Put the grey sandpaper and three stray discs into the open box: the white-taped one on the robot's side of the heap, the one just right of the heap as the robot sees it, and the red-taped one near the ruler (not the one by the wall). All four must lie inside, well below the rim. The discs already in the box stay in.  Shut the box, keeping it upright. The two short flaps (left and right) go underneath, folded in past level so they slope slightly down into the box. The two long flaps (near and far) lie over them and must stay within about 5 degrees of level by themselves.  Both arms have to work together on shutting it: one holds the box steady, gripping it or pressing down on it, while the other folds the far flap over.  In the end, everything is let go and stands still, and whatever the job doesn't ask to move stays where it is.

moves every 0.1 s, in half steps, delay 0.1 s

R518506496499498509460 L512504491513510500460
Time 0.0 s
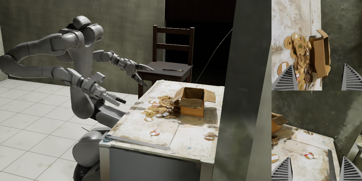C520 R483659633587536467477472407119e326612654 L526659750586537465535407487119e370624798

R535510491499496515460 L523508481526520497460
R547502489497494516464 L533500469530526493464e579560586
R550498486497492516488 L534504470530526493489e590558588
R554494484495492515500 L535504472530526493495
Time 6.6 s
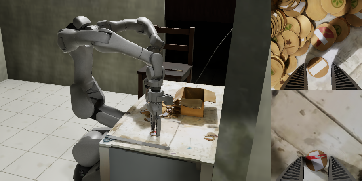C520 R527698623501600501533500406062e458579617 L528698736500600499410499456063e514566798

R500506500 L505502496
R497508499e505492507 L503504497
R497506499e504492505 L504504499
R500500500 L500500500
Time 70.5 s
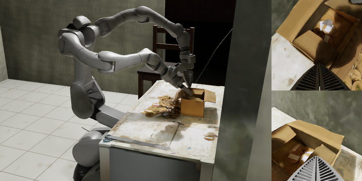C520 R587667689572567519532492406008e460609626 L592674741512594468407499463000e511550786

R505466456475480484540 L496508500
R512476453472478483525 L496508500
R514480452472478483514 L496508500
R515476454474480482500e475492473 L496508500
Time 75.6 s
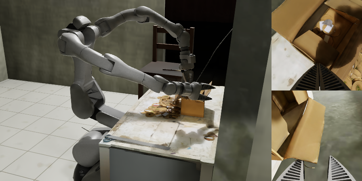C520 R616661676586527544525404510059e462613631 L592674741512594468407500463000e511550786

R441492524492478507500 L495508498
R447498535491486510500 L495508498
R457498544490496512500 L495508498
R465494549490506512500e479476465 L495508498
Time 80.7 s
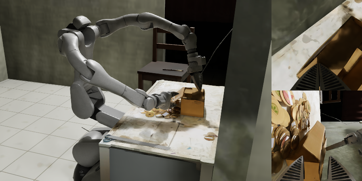C520 R563672683561524576515403519059e439616611 L606672722520593468415500448000e515559766

R506514523 L496504495
R506508521 L496504495
R510506520 L496504495
R512504521501500497500 L496504495
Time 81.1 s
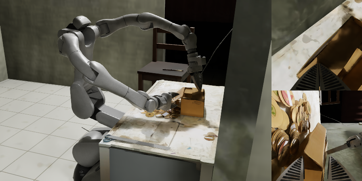C520 R565676689560523577514403518059e442619615 L606672722520593468415500448000e515559766

R511502517 L496504495
R507502514 L497504497
R508502510 L497502497
R508500510 L497502497
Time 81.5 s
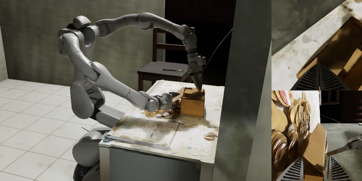C520 R566676692560522577513402517059e443620616 L606672722520593468415500447000e515559766

R508500510 L497504497
R508500510 L497502497
R507500508502500499500 L496502500
R508498504e501512508 L496502500
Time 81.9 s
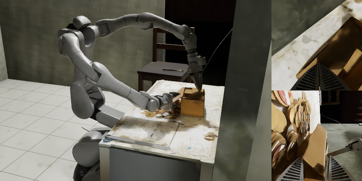C520 R567677694559522577513402517059e444620617 L606672721520593468415500448000e515560765

R503498503 L496502500
R497506503 L497502499
L497502499
L496504500
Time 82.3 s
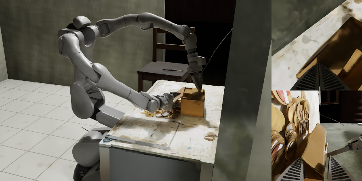C520 R568677694560521577513402517059e444622619 L606672721520593468415500448000e515560766

L496502501
L498502501
L498502501
L496504501
L496506501
L498506501
L498506501
L496506501
L496506501
L496506501
L496506501
L496506501
L496506501
R486476507 L496506501
R471452515 L496506501
R481430507500504500500 L496506501
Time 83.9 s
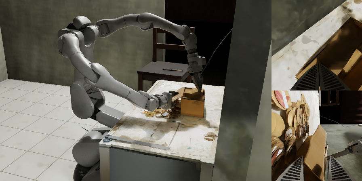C520 R565675697559522578514402517059e443621616 L606672721520593468415500448000e515560766

R492426503498506501500 L496506501
R513426500496508501500 L496506501
R528430496494510502500 L496506501
R547440493492512503500 L496506501
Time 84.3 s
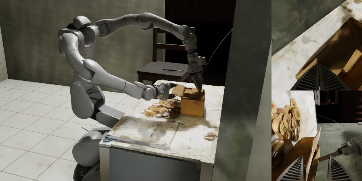C520 R563663699561525575517403518059e437615610 L606672721520593468415500448000e515560766

R559448491492514503500e516486503 L496506501
R568464494491514505500e528494513 L496506501
R568488500491514510500 L496506501
R567504503491512510500 L496506501
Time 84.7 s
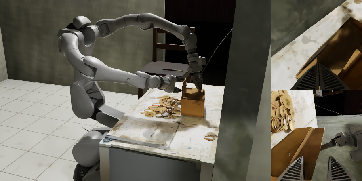C520 R575655698566532568523405522059e441611610 L606672721520593468415500448000e515560766

R563500504491512505500 L496506501
R541500502494508502500 L496506501
R534504505497504503500 L496506501
R533510503496506506500 L496506501
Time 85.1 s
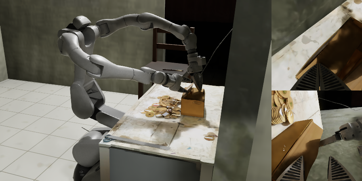C520 R583657700568538562528408525059e447611614 L606672721520593468415500448000e515560766

R528508507495504504500 L497506503
R520502501 L496506501
R516504498498502501500 L496506501
R515508499499502503500 L496506501
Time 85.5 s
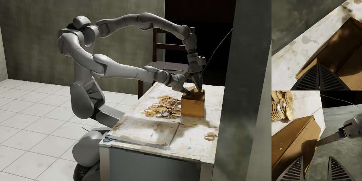C520 R588660701568542560532409527059e452611618 L606672721520593468415500448000e515560766

R513510500499502503500 L496506501
R509508501 L496506501
R506506500498502501500 L496506501
R505508496 L496506501
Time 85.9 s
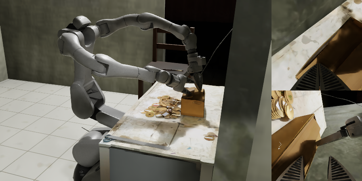C520 R590661702568543559533410528059e454611620 L606672721520593468415500448000e515560766

R503512497 L497506503
R502514495 L496506501
R502512495 L496506501
R502506495 L496506501
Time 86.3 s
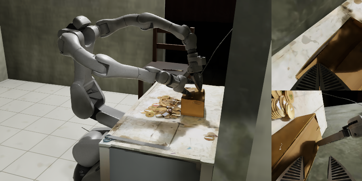C520 R590663702568543559533410528059e454612620 L606672721520593468415500448000e515560766

R500504496 L496506501
R500504496 L496506501
R500504496 L496506501
R500504496 L496506501
R500504496 L497506503
R503502497 L496506501
L496506501
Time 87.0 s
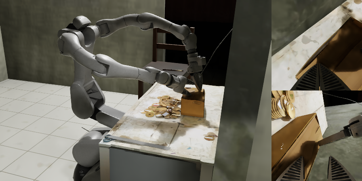C520 R590663701569543558533410528059e454612620 L606672721520593468415500448000e515560766

L496506501
L496506501
L496506501
L496506501
L496506501
R497476499 L494482502
R495454498 L492460503
R482438487 L476446511500500500540
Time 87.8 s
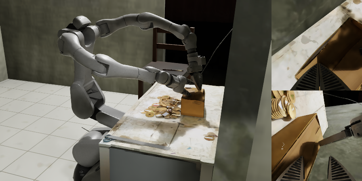C520 R590662701568544558534410529059e453611619 L605671721519593468415499448000e514558767

R466438478 L462446518502500499540
R457440471 L453444522500498500540
R455440470 L449444523500498500524
R462452473 L459456522500498500514
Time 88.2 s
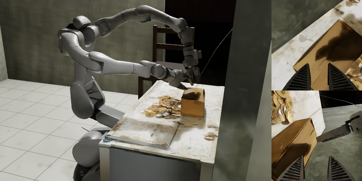C520 R583653699568544559533410529059e448607613 L598662723519593468415500448045e511548774

R471460479 L470464516500500500505
R479470484 L477476513
R485474488e481500490 L483480511e488488532
R490478491e486502492 L486486509e493492526
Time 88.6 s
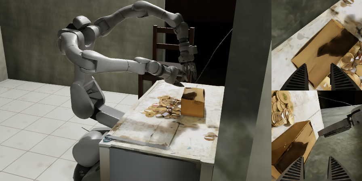C520 R576647695568544558533410529059e441604608 L591655725519593468414499448058e507540783

R489492493 L488492513
R494494496 L493496509
R497494499 L498498505
R500494500 L500500504
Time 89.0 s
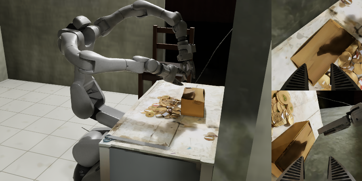C520 R575644694569544558533410528059e439604607 L589653726519593468414499448058e506539786

R500496500 L500500504
R500496500 L500500504
R500494500 L500500504
R500494500 L500500504
R500496500 L500500504
R499496498
R499496498
R500494500
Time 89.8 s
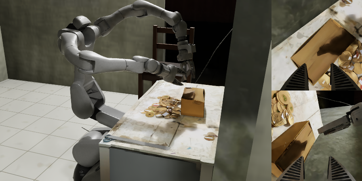C520 R575644694569544558533410528059e439604607 L589653726519593468415499448058e506539786

R501494502
R501496502
R501496502
R500494500
R500494500
R500496500
R500496500
R500496500
R500494500
R500494500
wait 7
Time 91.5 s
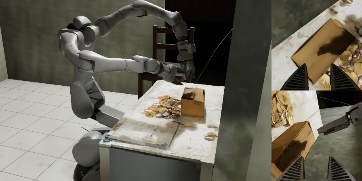C520 R575644694569544558533410528059e439604607 L589653727519593468415499448058e506539786

hold
hold
hold
hold
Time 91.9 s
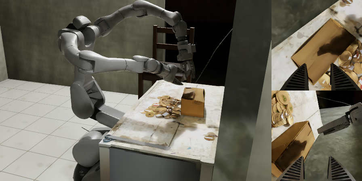C520 R575644694569544558533410528059e439604607 L589653727519593468415499448058e506539786

hold
hold
hold
hold
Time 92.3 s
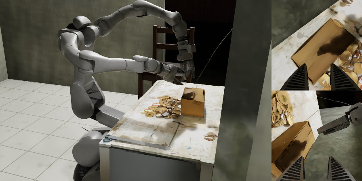C520 R575644694569544558533410528059e439604607 L589653727519593468415499448058e506539786

hold
hold
hold
hold
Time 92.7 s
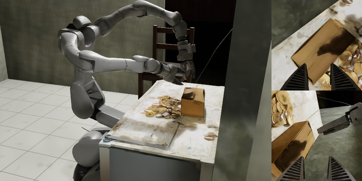C520 R575644694569544558533410528059e439604607 L589653727519593468415499448058e506539786

done
